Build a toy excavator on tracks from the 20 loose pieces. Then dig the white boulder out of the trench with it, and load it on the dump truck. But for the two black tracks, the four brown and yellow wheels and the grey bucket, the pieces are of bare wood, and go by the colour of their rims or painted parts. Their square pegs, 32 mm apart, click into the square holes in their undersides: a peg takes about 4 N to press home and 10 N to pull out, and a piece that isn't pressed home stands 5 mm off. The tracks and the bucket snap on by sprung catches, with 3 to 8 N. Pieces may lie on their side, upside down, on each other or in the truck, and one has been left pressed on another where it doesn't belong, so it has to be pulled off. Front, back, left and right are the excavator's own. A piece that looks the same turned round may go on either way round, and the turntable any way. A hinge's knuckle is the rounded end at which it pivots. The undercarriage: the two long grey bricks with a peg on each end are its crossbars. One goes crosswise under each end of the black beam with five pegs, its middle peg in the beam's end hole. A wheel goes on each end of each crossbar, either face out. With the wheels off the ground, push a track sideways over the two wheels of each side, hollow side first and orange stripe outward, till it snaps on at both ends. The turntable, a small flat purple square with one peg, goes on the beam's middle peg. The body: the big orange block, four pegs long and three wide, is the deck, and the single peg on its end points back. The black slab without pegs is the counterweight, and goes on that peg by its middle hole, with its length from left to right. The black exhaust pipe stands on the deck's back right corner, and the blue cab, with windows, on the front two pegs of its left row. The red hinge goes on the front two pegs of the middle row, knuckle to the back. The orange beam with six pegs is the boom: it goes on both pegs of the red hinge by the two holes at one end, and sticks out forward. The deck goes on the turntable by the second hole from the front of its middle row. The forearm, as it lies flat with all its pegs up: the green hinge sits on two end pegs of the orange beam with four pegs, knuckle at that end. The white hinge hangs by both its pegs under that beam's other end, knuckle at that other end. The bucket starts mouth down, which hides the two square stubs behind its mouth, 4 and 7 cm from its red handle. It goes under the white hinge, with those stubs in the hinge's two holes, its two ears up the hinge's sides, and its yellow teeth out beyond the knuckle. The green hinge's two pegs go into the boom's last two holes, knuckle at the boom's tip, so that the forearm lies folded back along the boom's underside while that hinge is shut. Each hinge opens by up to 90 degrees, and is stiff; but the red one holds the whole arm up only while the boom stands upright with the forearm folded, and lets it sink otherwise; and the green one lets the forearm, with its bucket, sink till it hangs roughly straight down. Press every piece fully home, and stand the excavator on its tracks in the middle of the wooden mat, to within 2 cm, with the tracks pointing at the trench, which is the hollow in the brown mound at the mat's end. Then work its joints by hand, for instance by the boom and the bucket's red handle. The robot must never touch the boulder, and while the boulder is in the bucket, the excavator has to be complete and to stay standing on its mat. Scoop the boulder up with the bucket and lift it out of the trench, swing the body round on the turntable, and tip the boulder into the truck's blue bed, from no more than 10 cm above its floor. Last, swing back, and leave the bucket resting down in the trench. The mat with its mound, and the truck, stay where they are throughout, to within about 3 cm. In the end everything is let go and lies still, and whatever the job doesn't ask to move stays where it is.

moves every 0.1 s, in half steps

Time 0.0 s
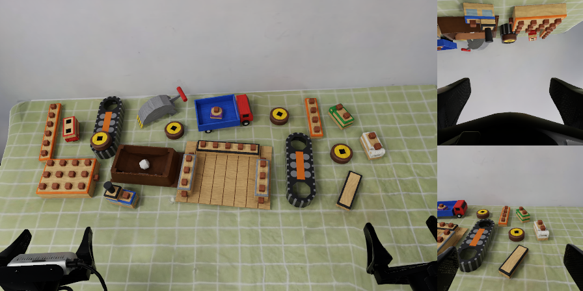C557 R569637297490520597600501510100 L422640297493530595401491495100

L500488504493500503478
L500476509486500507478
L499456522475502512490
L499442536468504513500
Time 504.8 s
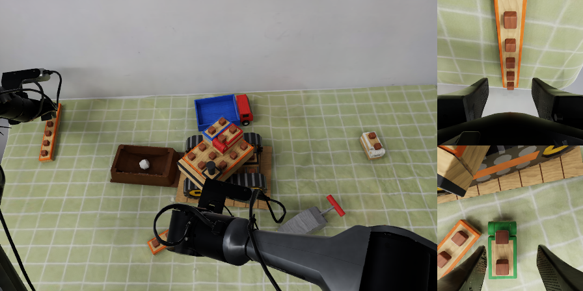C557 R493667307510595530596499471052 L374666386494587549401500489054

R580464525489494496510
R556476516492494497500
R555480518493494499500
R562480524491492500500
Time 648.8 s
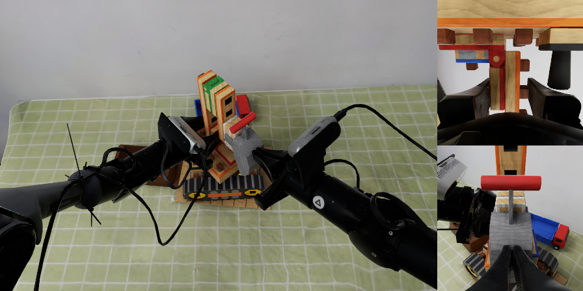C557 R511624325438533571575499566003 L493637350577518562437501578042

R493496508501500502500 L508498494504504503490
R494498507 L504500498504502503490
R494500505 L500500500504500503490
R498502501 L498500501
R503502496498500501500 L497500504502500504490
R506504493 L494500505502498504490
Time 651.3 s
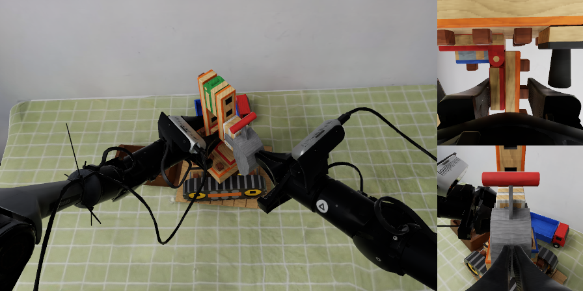C557 R512624324438533571575500566010 L493637350577519561438500578042

R500500500499500498540
R500500500499500498540
R498498501500500500526
R498496501501500502512
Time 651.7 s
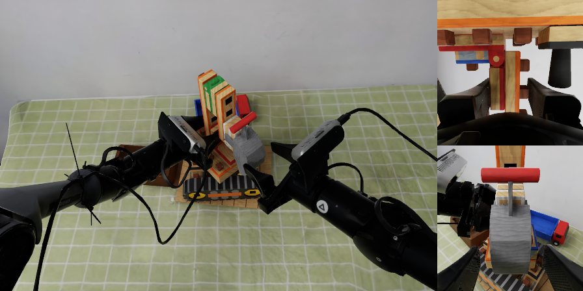C557 R512625324438534571575500566059 L493637350577519561438500578042

R498496501
R498496501
R498496501
R498496501
R495496504
R492496511
R478498524
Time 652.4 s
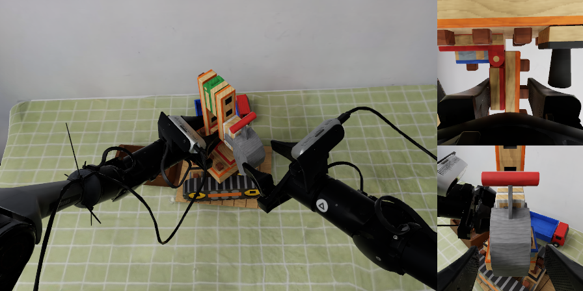C557 R512624324438533571575500566062 L493637350577519561437500578042

R470502534
R472506531
R475506527
R478506524
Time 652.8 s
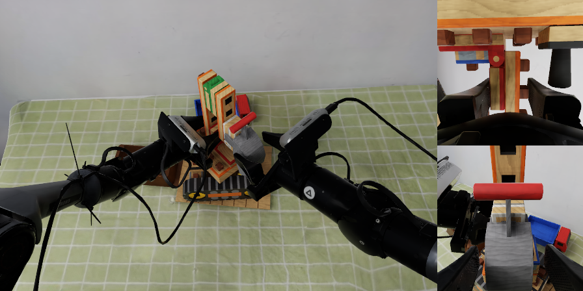C557 R508624329438533571576500565062 L493637350577519561437500578042

R480504523
R481504520
R482506517
R485506511
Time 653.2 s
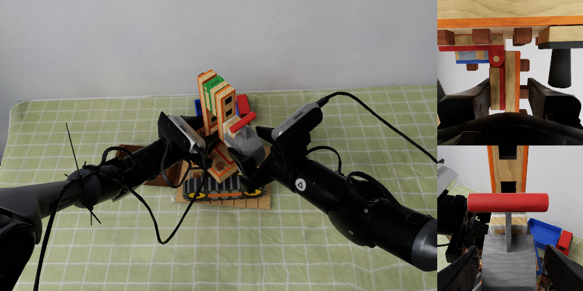C557 R506624332438533571576500565062 L493637350577519561437500578042

R487506510
R486504513
R485504516
R487504510
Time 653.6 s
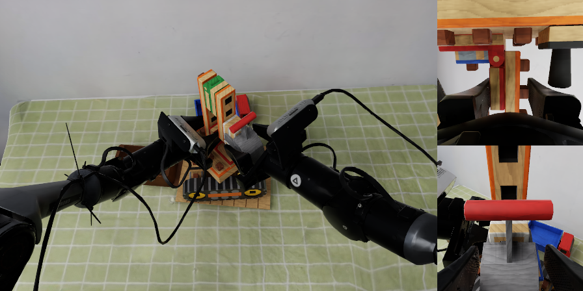C557 R504624334438533571576500565062 L493637350577519561437500578042

R492506506
R493506503
R495506503
R495506503
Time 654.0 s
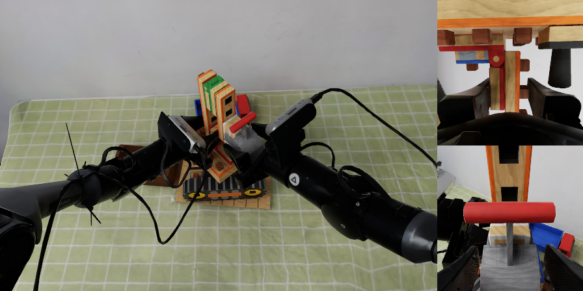C557 R504624334438533571576500565062 L493637350577519561437500578042

R495506503
R496504502
hold
hold
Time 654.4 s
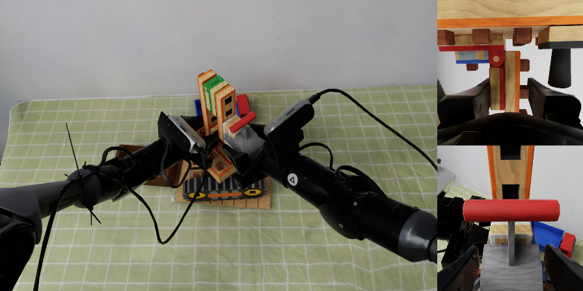C557 R503625334438533571576500565062 L493637350576519561437500578042

hold
R500500500502500499473
R500500500502500499473
R500500500500500500486
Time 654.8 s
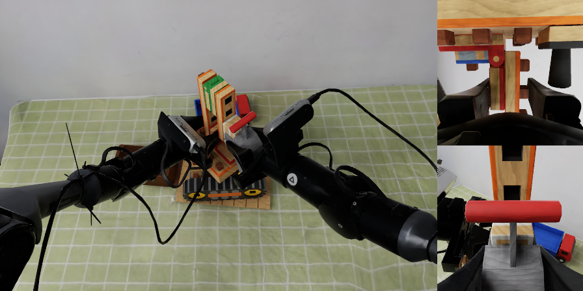C557 R503625334438533571576500566041 L493637350576519562437500578042

R500502500500500500494
R501500502500500500494
R501500502500500500494
R500500500500500500504
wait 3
L499500498500498500514
L499500498500498500513
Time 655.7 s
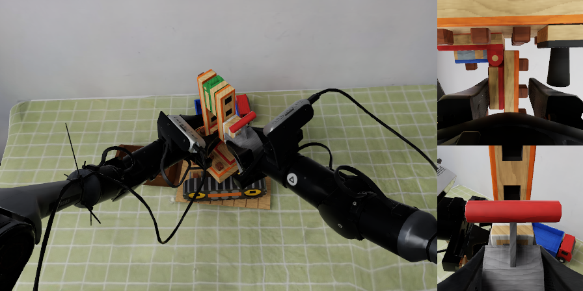C557 R503625334438533571576500565041 L493636351576519563436500577050

L501502497499500498508
L507508492
L507508492
L506506493
L492502484
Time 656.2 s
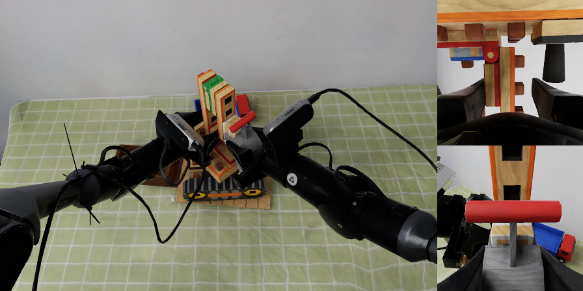C557 R503625334438533571576500565041 L492636351575518563436500577054

L479500474499502503500
L471490471509502509500
L469482472518502514500
L475476481529500520500
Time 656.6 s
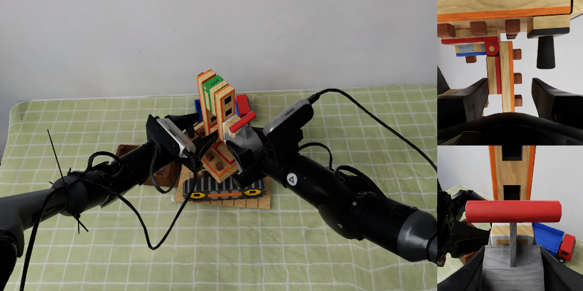C557 R503625334438533571576500566041 L488634348575518564436496576054

L480472490536500525500
L484472494537498527500
L484470499537496527500
L484474499535494528480
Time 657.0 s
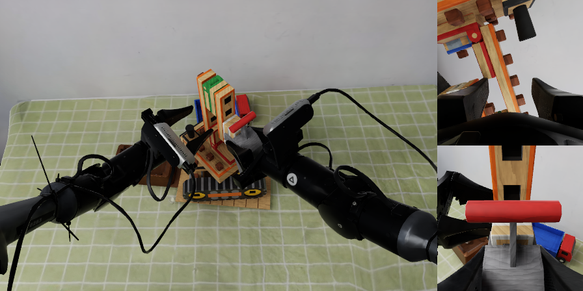C557 R503625334438533571576500566041 L485627347572514568438468572049

L484478499534494530480
L483478497532494531491
L487480495532494531500
L488480493533494533500
